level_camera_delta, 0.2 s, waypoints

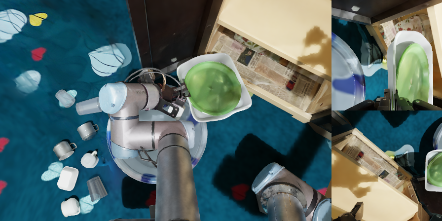R 463 479 237, -10 88 46, -99 -3 -17, 87. L 71 740 243, 68 69 25, 65 -72 24, 7. Camera 1101, 0 97 25, 100 0 0

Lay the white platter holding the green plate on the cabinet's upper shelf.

R500500500500500500501 L592452548501484499493
